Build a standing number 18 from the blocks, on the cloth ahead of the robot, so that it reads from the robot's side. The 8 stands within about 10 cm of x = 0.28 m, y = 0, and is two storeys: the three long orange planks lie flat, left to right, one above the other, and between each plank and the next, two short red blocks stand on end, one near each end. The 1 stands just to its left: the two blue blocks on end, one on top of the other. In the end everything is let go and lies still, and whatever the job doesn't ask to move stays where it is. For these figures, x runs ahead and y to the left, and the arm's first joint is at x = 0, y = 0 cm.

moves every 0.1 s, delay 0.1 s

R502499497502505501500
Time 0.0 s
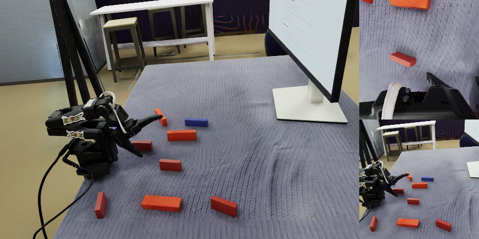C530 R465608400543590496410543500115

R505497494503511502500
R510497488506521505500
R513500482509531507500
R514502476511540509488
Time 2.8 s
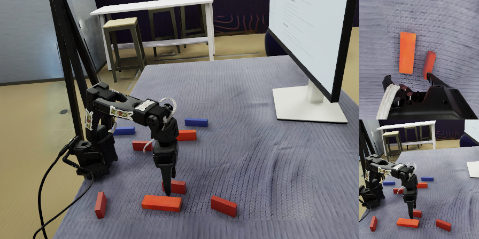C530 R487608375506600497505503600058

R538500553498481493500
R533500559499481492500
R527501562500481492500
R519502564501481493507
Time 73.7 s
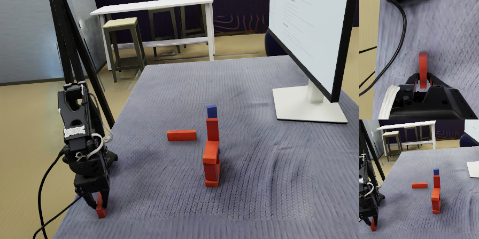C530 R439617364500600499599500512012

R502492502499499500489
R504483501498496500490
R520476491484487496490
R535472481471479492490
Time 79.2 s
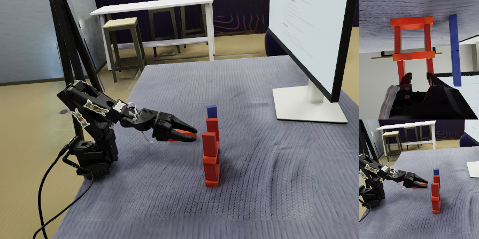C530 R498593393592538490516489598025

R498510535512491528500
R495512539510491532500
R493516542508492536500
R490516542503492537500
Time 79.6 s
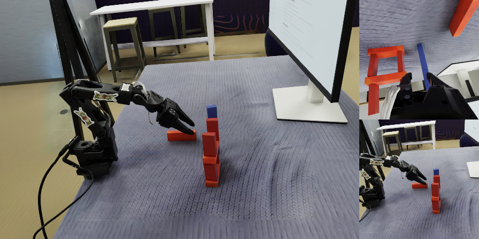C530 R496598410563577509511480597025

R487516541499493537500
R487514535496496533500
R487512529493496528500
R489510522493497521500
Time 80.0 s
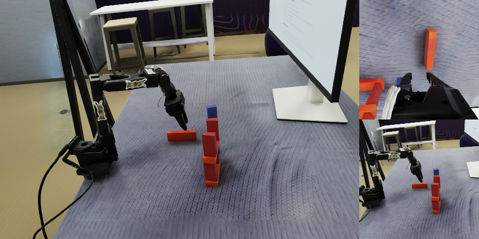C530 R490605425517598507510491599025

R491508517494499515500
R494508510496500509500
R496508507497499506500
R497504503498500503500
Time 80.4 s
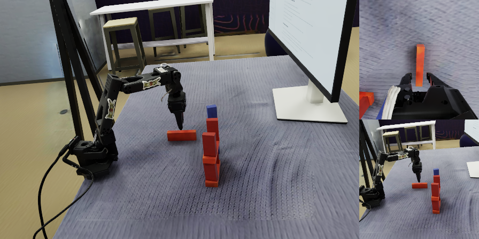C530 R488609430501600500508500600025

hold
hold
hold
R499507501
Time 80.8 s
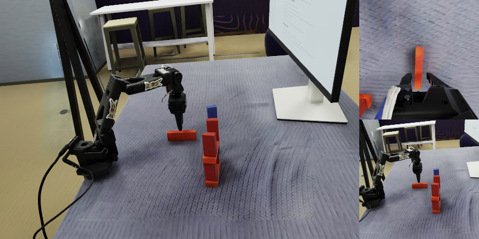C530 R487609430500600500508500600025

R499514501
R498517500
R499517499
R498514499499500502500
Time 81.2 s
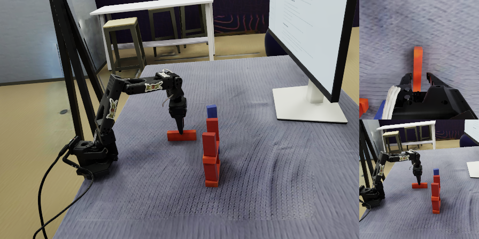C530 R488615430502600501509499600025

R498509499
R500505497500501501495
R500503494500503501495
R499502493500503501476
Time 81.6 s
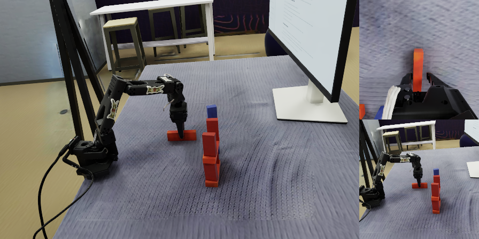C530 R487617430500600500509500600021

R499500494500502500479
R501499496500502500487
R502500497500502500487
R502490496501501499487
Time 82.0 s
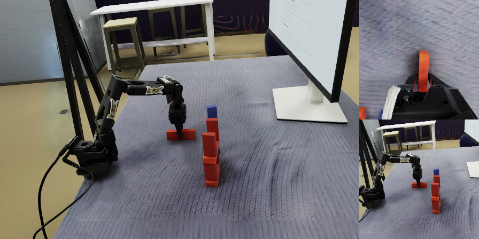C530 R486618429499600499509501600014

R502480495501500498490
R510468486505488487490
R517462477506477476490
R517462470502473469490
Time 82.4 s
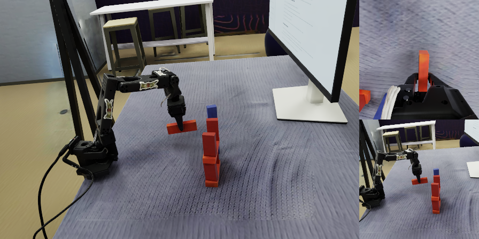C530 R490606425516598507490495599014

R514464468496471466490
R511463467489473465490
R509464469482475466490
R509465470477479466490
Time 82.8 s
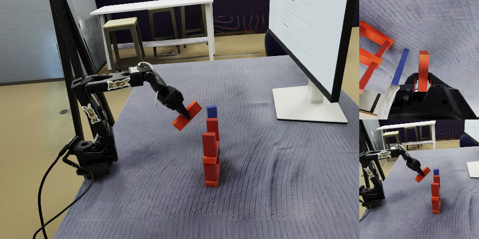C530 R496590413559580511450525583014

R508466471473483467490
R509471471469487468490
R511475470466492468490
R512483470468498472490
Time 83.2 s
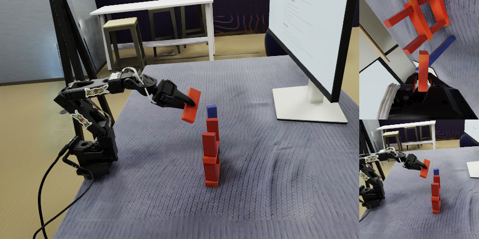C530 R500577402590544501461580546014

R513489470470502475490
R511499472474505482490
R510505475478506487490
R508508480484506490490
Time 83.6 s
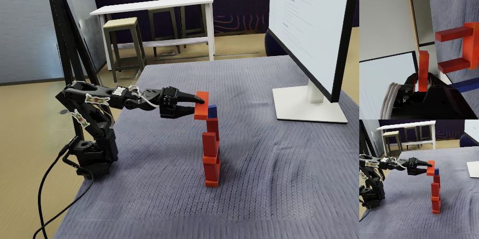C530 R506573392599508486493599510014

R505510484489505493490
R502510488494504497490
R501509492497503499490
R500505495498502499490
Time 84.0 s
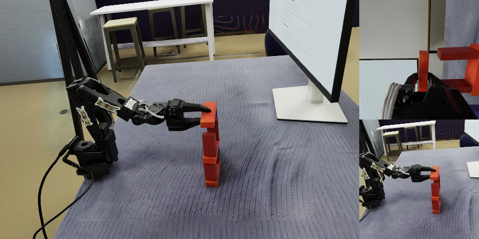C530 R508577388598499482501600500014

R499503495
R499500495
R499501496
R499501496
